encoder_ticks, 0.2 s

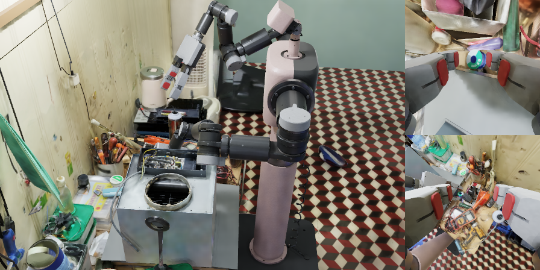R joints -29 101 -126 106 34 -120 -145, 514 -136 396, 43 38 -82, 51 -85 -13, 106. L joints 1 91 40 -70 -83 28 -3, 534 58 57, 35 -32 -88, -93 -19 -30, 73. Camera 123 1552 1344, 12 -82 -56, -99 -14 0
1723,3201,615,3249,2436,687,404,106,2057,3083,2505,1257,1107,2364,2010,73

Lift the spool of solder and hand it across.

1723,3201,615,3249,2436,687,404,106,2080,3053,2485,1278,1042,2325,2126,75
